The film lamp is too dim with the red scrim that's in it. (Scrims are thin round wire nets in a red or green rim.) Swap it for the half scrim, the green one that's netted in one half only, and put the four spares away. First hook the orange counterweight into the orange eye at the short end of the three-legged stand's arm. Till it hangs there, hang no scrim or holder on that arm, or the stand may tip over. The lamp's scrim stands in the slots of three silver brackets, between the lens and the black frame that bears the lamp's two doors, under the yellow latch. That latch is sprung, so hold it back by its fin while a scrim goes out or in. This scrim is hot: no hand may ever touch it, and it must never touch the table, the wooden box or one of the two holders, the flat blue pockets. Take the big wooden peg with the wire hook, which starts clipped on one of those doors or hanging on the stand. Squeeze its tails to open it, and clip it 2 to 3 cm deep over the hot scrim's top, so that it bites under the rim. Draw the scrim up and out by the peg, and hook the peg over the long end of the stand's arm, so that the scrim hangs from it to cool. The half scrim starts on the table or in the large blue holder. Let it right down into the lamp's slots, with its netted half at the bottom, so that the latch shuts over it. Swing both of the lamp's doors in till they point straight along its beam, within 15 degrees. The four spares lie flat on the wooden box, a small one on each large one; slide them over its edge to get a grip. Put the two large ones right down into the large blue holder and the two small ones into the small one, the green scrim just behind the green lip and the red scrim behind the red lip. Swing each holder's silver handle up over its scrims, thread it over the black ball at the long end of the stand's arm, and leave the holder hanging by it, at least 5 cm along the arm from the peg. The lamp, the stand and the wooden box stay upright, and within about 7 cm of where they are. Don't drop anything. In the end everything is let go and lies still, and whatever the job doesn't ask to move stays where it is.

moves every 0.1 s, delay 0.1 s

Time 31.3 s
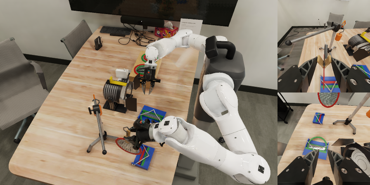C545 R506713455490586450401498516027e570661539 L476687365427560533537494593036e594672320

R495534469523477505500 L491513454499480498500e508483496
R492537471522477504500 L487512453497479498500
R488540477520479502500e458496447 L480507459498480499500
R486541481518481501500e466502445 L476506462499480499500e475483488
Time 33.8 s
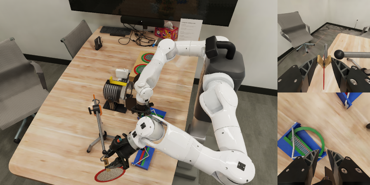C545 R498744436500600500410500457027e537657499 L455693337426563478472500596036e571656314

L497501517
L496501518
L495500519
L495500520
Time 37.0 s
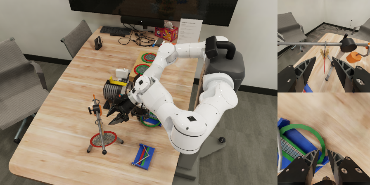C545 R497755438500600500407500464027e538664498 L454686388425563478472500596048e531627332

hold
hold
hold
hold
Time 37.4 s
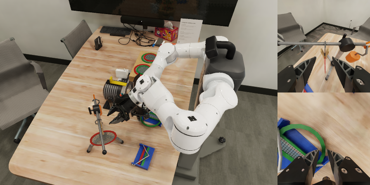C545 R497755438500600500407500464027e538664498 L455685388425563479472500596048e531627332

hold
hold
hold
hold
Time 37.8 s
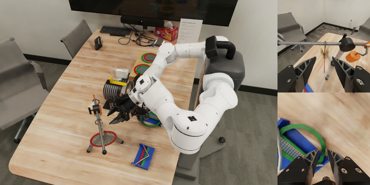C545 R497755438500600500407500464027e538664498 L455686388425563479472500596048e531627332

hold
hold
hold
hold
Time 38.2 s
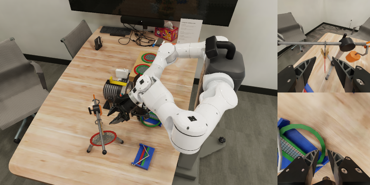C545 R497755438500600500407500464027e538664498 L455686388425563479472500596048e531627332

hold
hold
hold
hold
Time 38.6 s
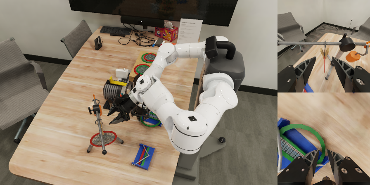C545 R497755438500600500407500464027e538664498 L455686388426563479472500596048e531627332

hold
R500500500500501500473
R500500500500501500473
R500500500500500500487
R500501500500500500490
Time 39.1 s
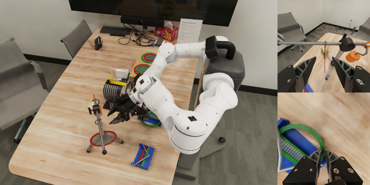C545 R497755438500600500406500465011e538664498 L455686388426563479472500596048e531627332

R500501500500500500490
R500500500500500500490
R498500495
R496500490
R494500483
R491501479
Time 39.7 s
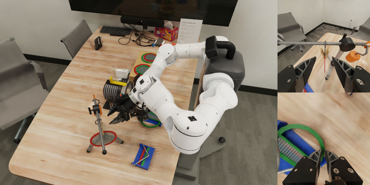C545 R496754436499600500406499465011e538664496 L455686388426563479472500596048e531627332

R490501477
R490500478
R491500478
R490500477
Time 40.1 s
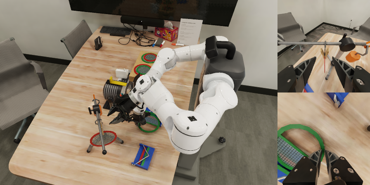C545 R491754425499600500407499464011e536665485 L455686388426563479472500596049e531627332

R494501487
R499501497
R501501502
hold
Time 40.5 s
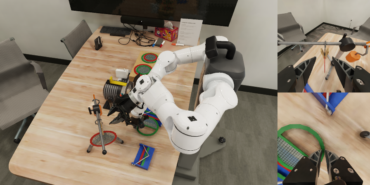C545 R489754421499600500406499465011e536665478 L455686388426563479472500596049e531627332

hold
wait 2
R500489499
R499477497
R499467501
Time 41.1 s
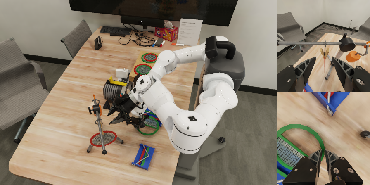C545 R490754421500600500406500465011e536665479 L455686388426563479472500596049e531627332

R504465508499499502490
R509466517499498503490 Le501489503
R514467521500497503490 Le501487504
R516472527501497503490 L500508504495509504481
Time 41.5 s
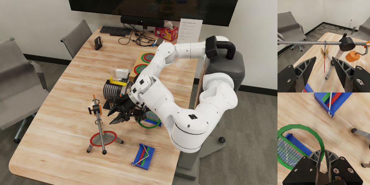C545 R492740425498600499407498464011e534657488 L455686388426564479472499596049e531625332

R517476531500497504490 L502518510492517508481
R516482537500497504490 L507528510490521508489
R513486538500497505490 L507529511489523509500
R508490537499498505490 L510530511487523511500
